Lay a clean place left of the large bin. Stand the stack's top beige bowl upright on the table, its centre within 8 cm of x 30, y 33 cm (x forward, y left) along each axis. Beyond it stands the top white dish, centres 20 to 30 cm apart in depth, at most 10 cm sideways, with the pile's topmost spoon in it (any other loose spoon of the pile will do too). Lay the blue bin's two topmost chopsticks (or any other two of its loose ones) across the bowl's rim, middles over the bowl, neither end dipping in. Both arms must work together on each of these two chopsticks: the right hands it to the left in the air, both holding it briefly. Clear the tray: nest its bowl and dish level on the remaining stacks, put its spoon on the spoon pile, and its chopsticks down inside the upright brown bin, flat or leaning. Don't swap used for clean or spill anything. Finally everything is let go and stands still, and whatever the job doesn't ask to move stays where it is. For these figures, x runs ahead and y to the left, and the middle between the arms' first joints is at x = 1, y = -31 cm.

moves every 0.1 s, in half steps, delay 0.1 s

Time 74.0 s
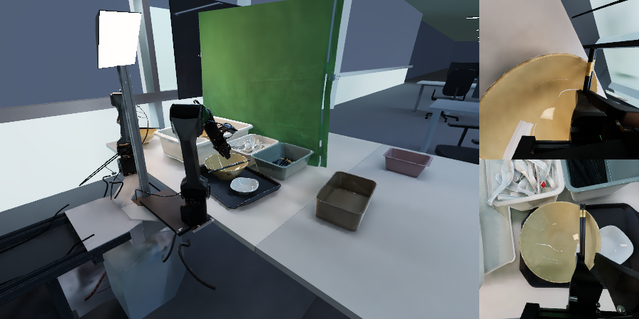C523 R482607504536589530560502420027 L314619659497587549497451587006

R504508488497502495500 L498522494
R502508492497502495500 L500518493
R501506494 L502512492
R502506496 L503510493
R504506495 L502510492
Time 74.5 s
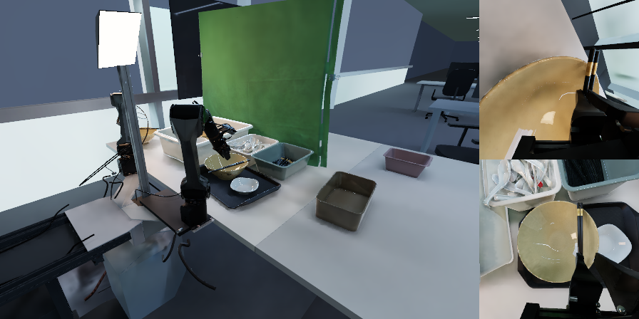C523 R482608503537588529559502419027 L313621659497587549497451587006

R504506495 L502508492
R502506496 L503508493
R501504497 L502504496
hold
hold
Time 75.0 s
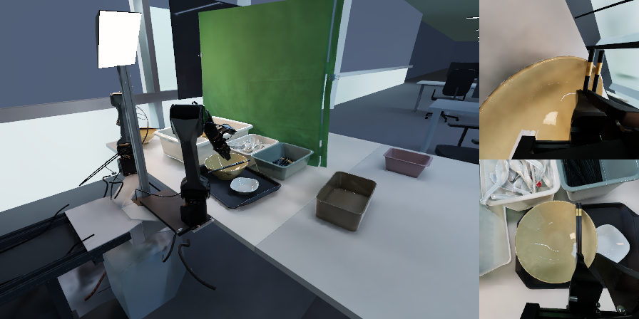C523 R482608503539588528559500419027 L313622659497588548497452588006

hold
R497516499 L500498500500498500514
R494528499 L500498500500498500509
R496544501498500501500 L503486491498502501506
R496554508 L507474481
R502556513 L517462467499512506500
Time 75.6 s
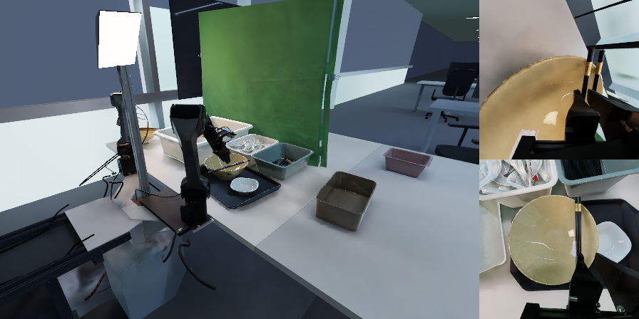C523 R482613501539588526558498419027 L313622658498588548496452588015

R507554517 L524454457500520507500
R508542516 L534458451499534513500
R510532515 L543466449500540514500
R509518511 L550472449500546517500
R506510508 L555476449501548516500
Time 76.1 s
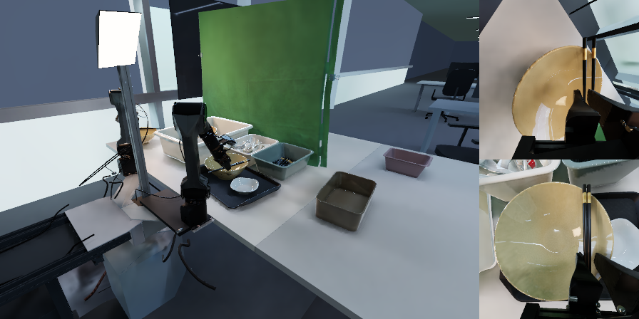C523 R483622503539588527559498420027 L318615650500588548515453587015

R503504505 L559476451502550518500
R502504503 L561476452502550518500
R502504503 L561476452502550518500
R502504503 L560476453501550516500
R502502503501502502473 L559476451503550515500
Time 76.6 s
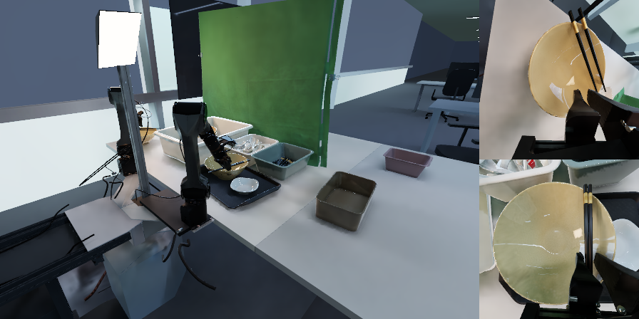C523 R483622504539588527559499420027 L327612641505588548544455578015

R501500502501502502473 L560478450504550517500
R500486500501500502486 L560478450504550517500
R498474501501500502491 L556480455503546515500
R500472500501500502491 L543484467502534511500
R499464503501502502491 L538486470503530508500
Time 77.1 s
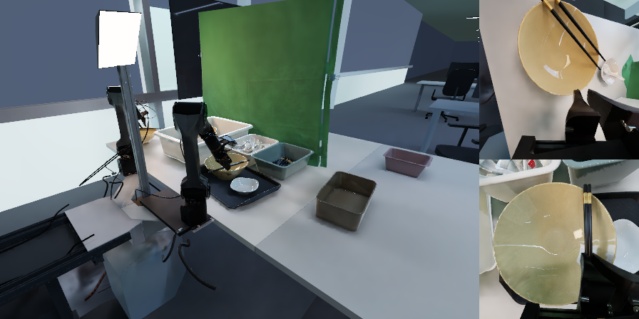C523 R483622504538589527559499420010 L338607631511588547573461555015

R499460503 L533488473503526508500
R499460503 L532488476503524508500
R498464501 L529488478502520506500
R498466501 L524490482501516504500
R498466501 L519492485502514503500
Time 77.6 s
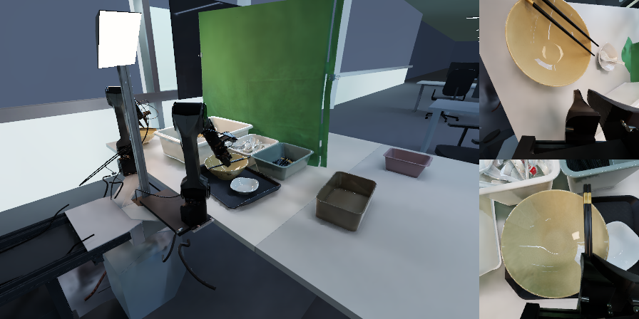C523 R483618504538589526559498419010 L343605627514587547583464543015

R499466503 L517494486501512502500
R499466503 L518494488501512502500
R499466503 L517492489501512502500
R498472501 L515492490501508502500
R498478501 L512494492
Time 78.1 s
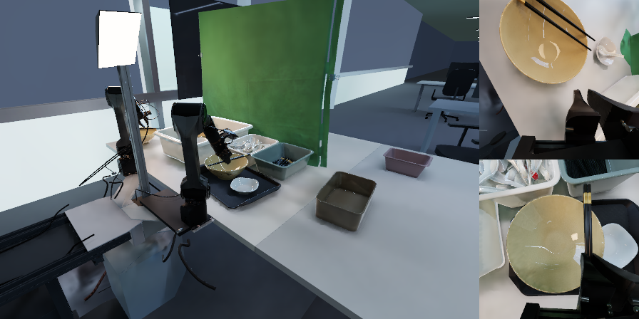C523 R483614504538589526559498419010 L345605625516587547586465537015

R497482502 L511496495
R497482502 L508496497
R497484502 L508496497
R497488502 L507496496
R498492501 L505496497
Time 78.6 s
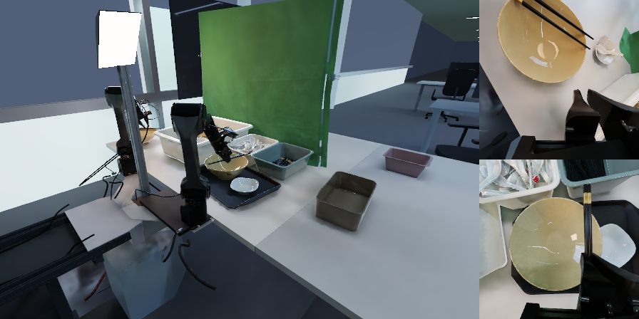C523 R483612504538589526558499419010 L346604624516587547587465535015

R498496501 L503498498
hold
hold
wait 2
R511500495 L507498493499508503500
R520500491499498498491 L516494484501514504500
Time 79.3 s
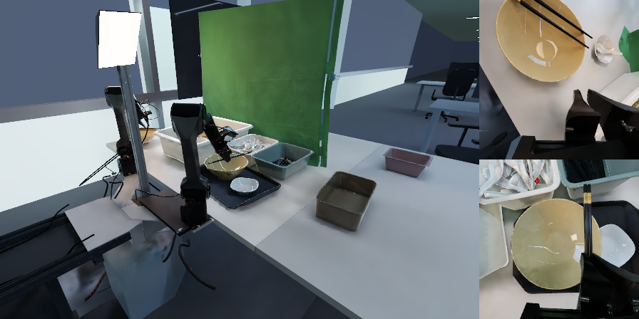C523 R483612504538589527558500419010 L347604624516587546587465535015

R537502483 L528490474504526509500
R549504477496496498491 L536490464503536512500
R559506473496494498491 L545488455506544516500
R564508469494492499491 L550486452506546516500
R567508467494492499491 L551486451507548517500
